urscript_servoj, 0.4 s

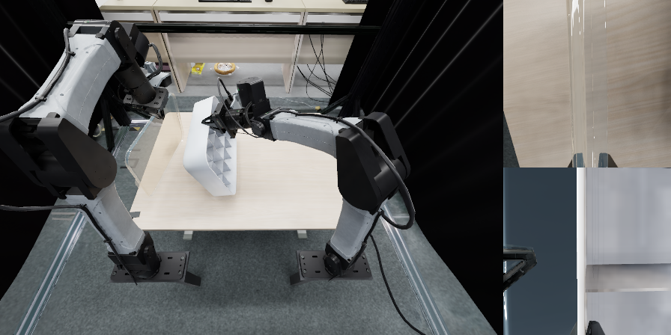R joints 36 106 78 4 -35 69, 375 115 236, 28 90 -34, 1 -35 -93, 3. L joints -2 107 117 -85 0 9, 390 257 249, 25 -1 -97, -18 -98 -4, 8. Camera -83 -15 647, 57 -2 -82, -1 -100 1
servoj([0.6221, 1.8455, 1.3528, 0.0679, -0.6093, 1.1975]) # right
rq_move(248) # right
servoj([-0.0298, 1.8668, 2.0336, -1.4837, 0.0041, 0.1549]) # left
rq_move(235) # left

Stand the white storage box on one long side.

servoj([0.6870, 1.7539, 1.0823, 0.4895, -0.4450, 1.4636]) # right
rq_move(255) # right
rq_move(255) # left
